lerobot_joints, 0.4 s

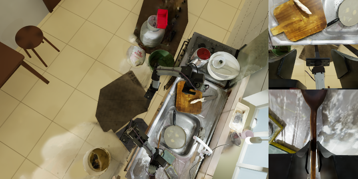R joints -14 101 47 -12 23 59, 330 -349 33, 28 -47 -84, -95 -26 -18, 14. L joints 11 85 111 -88 5 9, 270 271 355, 48 0 -88, 1 -100 0, 87. Camera 111 -330 1638, -16 28 -95, 87 49 0
{"right_j1.pos": -13.5, "right_j2.pos": 100.7, "right_j3.pos": 47.4, "right_j4.pos": -11.9, "right_j5.pos": 23.1, "right_j6.pos": 58.8, "right_grip.pos": 16, "left_j1.pos": 10.7, "left_j2.pos": 84.7, "left_j3.pos": 111.0, "left_j4.pos": -88.0, "left_j5.pos": 5.0, "left_j6.pos": 8.9, "left_grip.pos": 100}

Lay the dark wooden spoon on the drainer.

{"right_j1.pos": -15.2, "right_j2.pos": 101.3, "right_j3.pos": 45.4, "right_j4.pos": -5.0, "right_j5.pos": 23.3, "right_j6.pos": 56.1, "right_grip.pos": 0, "left_j1.pos": 10.7, "left_j2.pos": 84.7, "left_j3.pos": 111.0, "left_j4.pos": -88.0, "left_j5.pos": 5.0, "left_j6.pos": 8.9, "left_grip.pos": 100}
